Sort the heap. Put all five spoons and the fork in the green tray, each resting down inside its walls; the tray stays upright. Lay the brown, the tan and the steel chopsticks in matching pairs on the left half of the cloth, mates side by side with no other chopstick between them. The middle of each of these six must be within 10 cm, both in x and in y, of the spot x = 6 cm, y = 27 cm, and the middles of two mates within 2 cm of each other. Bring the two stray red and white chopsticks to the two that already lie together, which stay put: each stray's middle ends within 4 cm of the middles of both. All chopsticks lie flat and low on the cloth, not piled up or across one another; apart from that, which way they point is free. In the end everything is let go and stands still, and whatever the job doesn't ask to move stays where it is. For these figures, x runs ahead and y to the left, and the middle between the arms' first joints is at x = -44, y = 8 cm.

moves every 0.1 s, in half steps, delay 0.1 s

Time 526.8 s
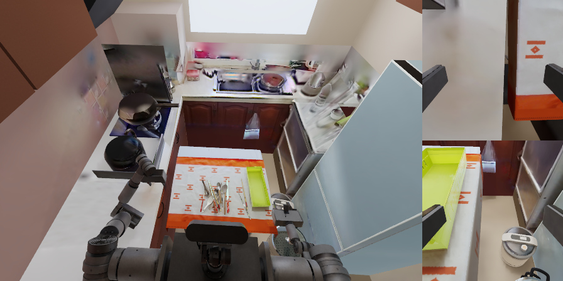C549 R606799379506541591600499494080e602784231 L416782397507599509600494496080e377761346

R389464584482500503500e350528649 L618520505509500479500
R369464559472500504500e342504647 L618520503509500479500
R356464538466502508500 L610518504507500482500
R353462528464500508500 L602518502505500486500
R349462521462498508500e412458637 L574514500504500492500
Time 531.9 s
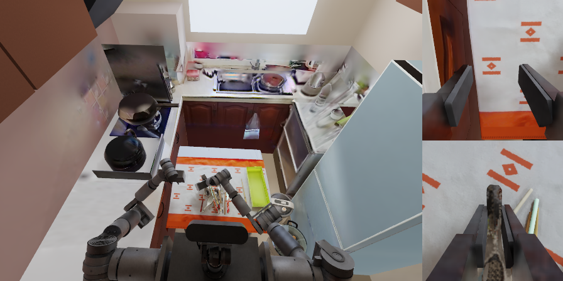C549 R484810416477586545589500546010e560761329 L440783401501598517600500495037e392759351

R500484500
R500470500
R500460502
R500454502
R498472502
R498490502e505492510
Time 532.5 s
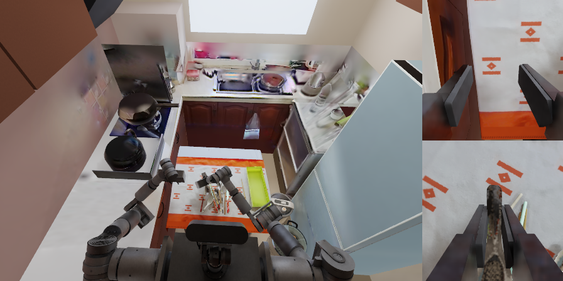C549 R485802416477587545589500546010e560759331 L440783401501598517600500495037e392759351

Re506496508
hold
hold
hold
R520494505 L518506497
R543488510500504500491 L536514494498502500500
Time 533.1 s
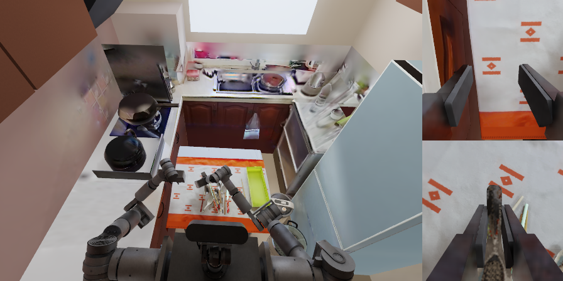C549 R485801415477586545589500546010e561759332 L441783401501598517600500495037e394759351

R583478519500510500491 L567526488496506500500
R612470526500514500491 L591534483494506500500
R630478533500518500491 L607540478490508501500
R636486532500520500491 L613542478490510501500
R640494532500524500491 L613542478492510500500
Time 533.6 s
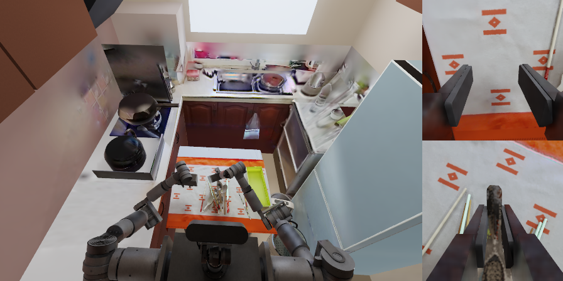C549 R510795421482587547593500536010e574762334 L462792397502599512599500490037e406760352

R640500532500524500491 L611544478492508502500e572484504
R640502532502524500491 L583544483494506502500e550486501
R640502532500524500491 L555542489496504500500
R640502530500522498491 L526538493
R640500530500522498491 L506530496
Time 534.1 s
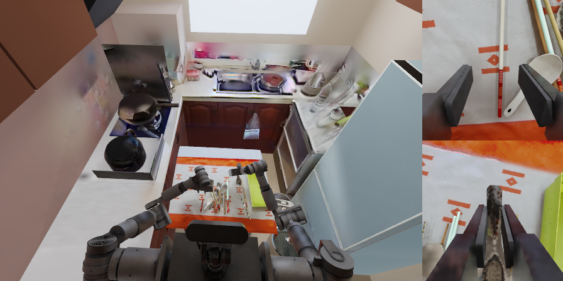C549 R546794429492586550599500515010e592766334 L483803394502600507599500485037e420758351

R630520527500518500491e547512487 L500516498
R622536527500516500491e543516480 L500504498
R571558510498510500491
R524566501
R504550498
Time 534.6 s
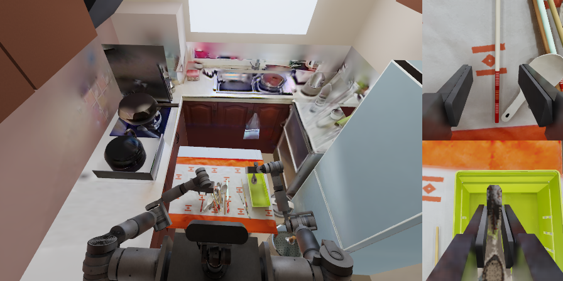C549 R573802436499586551600500501010e603769331 L484806393502600507599499484037e420759350

R502530496
R500512498500500500514
R500504500500500500508
R500500500
hold
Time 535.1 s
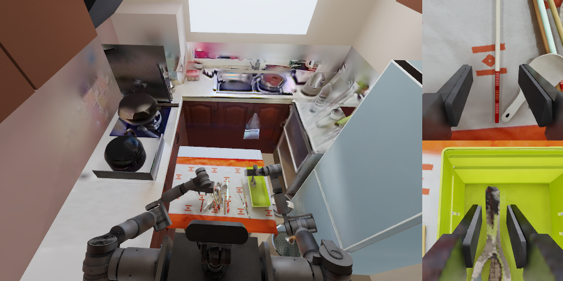C549 R573808435499586550600500502019e603771328 L484806393502600507599499484037e420759350

hold
hold
hold
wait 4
R500484500500500500518 L504518502500502500480
R500470500500500500518 L506538502500502500480
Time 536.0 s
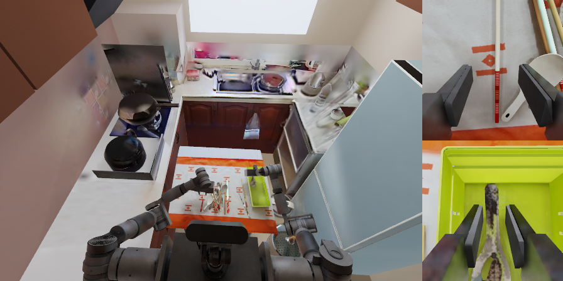C549 R573808435499587550600500502025e603771329 L484806393502600507599499484030e420759350

R500462502500500500505 L504548498500500502493
R500458502 L500552498
R500474504 L500540498
R498492504 L498526498
L500512498500500500482
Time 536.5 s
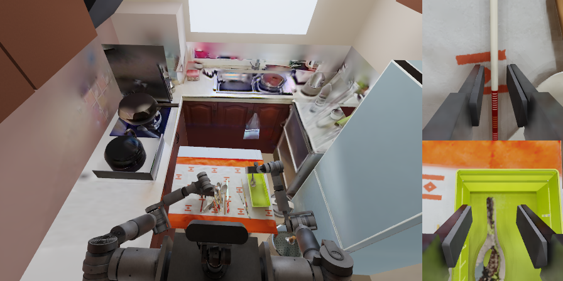C549 R573800435499587550600500502036e603768331 L485817393501600507599500484018e420762348

L498504498500500500482
hold
hold
hold
L500486500
L500470500
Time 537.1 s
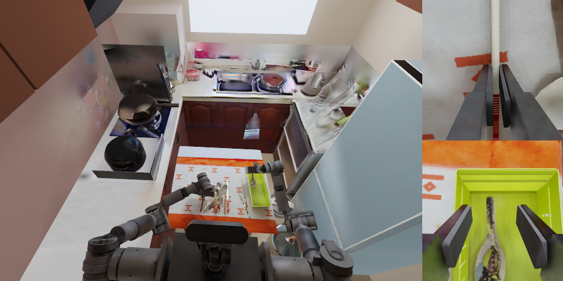C549 R573800435499587550600500502036e603768331 L485818393501600507599500483004e420762348

L502458502
L502454502
L502472504
L502492504
hold
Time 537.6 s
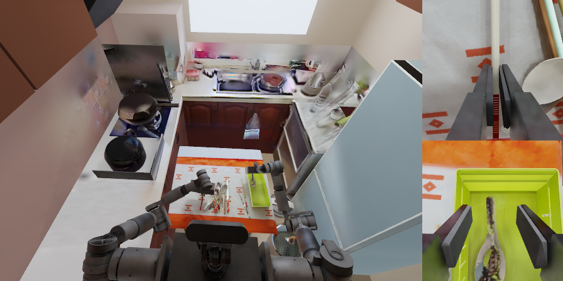C549 R573800435499587550600500502036e603768331 L485810393501600507599500483004e421760349

hold
L520494499500498498496
L538490498500496496496
L574486496499494488496
L604484496499492482496
L620488493497490478496
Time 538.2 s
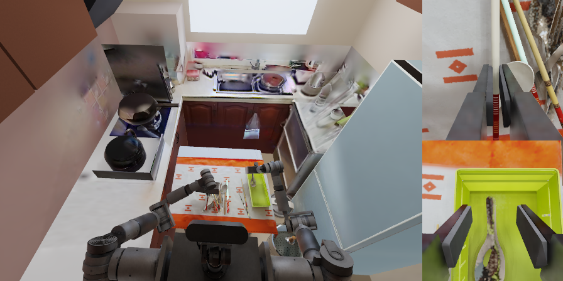C549 R573800435499587550600500502036e603768331 L496809393507600506599494487004e427758349

L628494493497488476496
L622504491499490478496e550476497
L614510490499492482496e535464512
L566528498500496492496
L526542503
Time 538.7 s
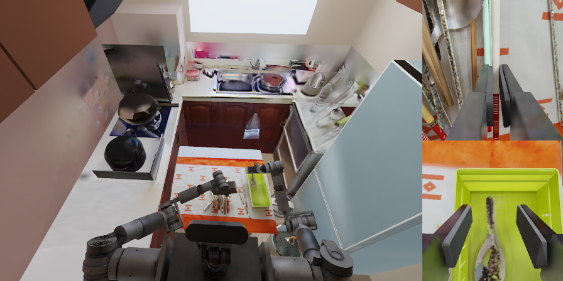C549 R573800435499587550600500502036e603768331 L527810391526596506597475497004e440752348

L508534500
L498520500
L498510500
hold
hold
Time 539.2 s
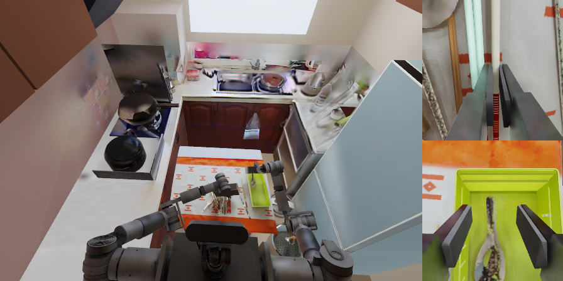C549 R573800435499587550600500502036e603768331 L530815391526596506597474497004e441751348

hold
L500500500500498498514
L500500500500498498506
hold
hold
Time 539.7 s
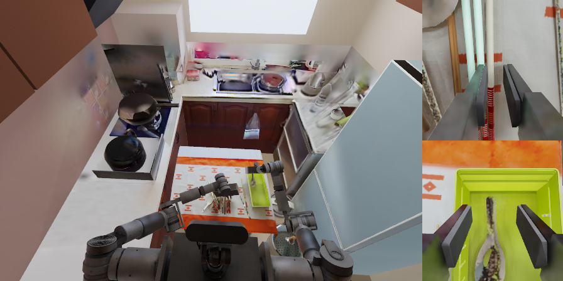C549 R573800435499587550600500502036e603768331 L530815391526596506596474498011e441752348

hold
hold
hold
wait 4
L500482500
L500462500
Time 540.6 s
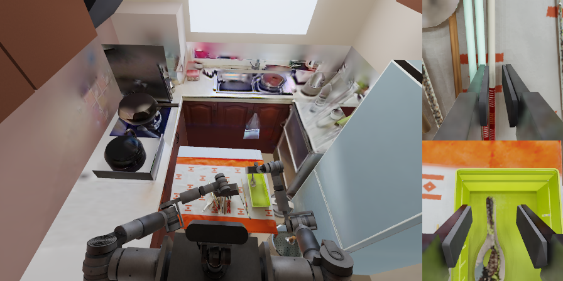C549 R573800435499587550600500502036e603768331 L529815391526596506597474498010e441751348

L491430480496490506526
L482406461495478514526
L468430424493470518507
L448462393491464523500
L454496394493472516500
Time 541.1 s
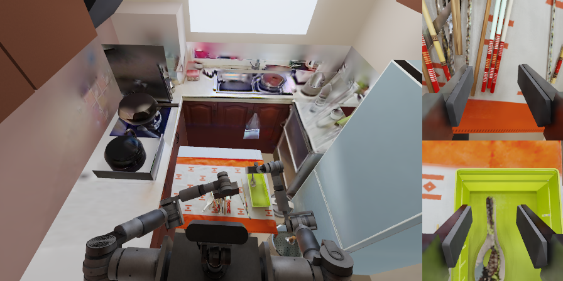C549 R573800435499587550600500502036e603768331 L522798379513599505597487520036e442748350

L463516412495482510500
L479528449496492504500
L495536484e499530474
L498522496e503518482
L502506494
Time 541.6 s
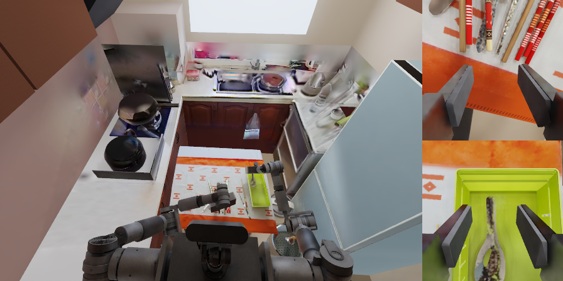C549 R573800435499587550600500502036e603768331 L515803364505600503595494532036e441757344

hold
hold
hold
L498516500500500500477
L498534500500500500477
L496542498498500500493
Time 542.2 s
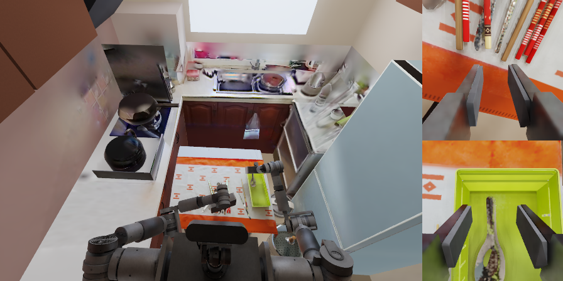C549 R573800435499587550600500502036e603768331 L516805364506600503595493532017e441758343

L496546498
L498534500e505524474
L498522498e510522471
L502512492
L500504496
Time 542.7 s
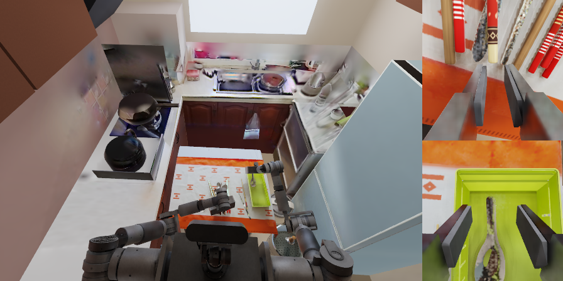C549 R573800435499587550600500502036e603768331 L515814364506600502595494532014e440763339

hold
hold
L496500508
L495500516
L495502516
L493500518
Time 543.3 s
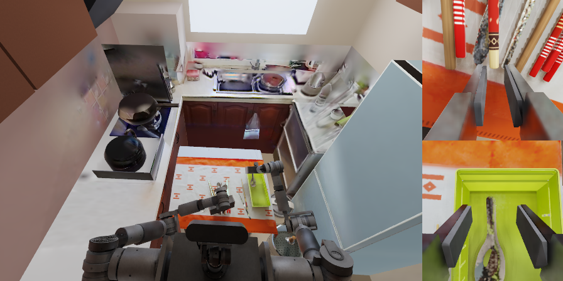C549 R573800435499587550600500502036e603768331 L515814365506600502595494532014e440763339

L493500518e502502498
L493500518e504502496
L498500508500500500486
L500500502500500500486
hold
